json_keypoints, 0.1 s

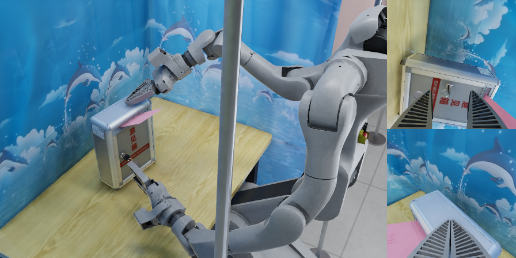R 689 116 302, 59 58 -55, 70 -71 1, 0. L 575 255 140, 93 -37 6, 3 24 97, 68. Camera -222 1163 1206, 42 -68 -60, -85 -53 0
{"right": {"points": [617.5, 45.7, 368.0, 681.9, 122.9, 301.7, 695.9, 108.7, 301.8]}, "left": {"points": [463.5, 299.7, 132.4, 575.9, 265.6, 182.8, 573.3, 244.5, 97.0]}}

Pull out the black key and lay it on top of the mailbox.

{"right": {"points": [614.9, 45.6, 360.4, 677.6, 122.4, 292.0, 691.7, 108.2, 291.9]}, "left": {"points": [466.3, 299.9, 135.8, 578.2, 266.5, 188.6, 576.5, 244.2, 101.5]}}
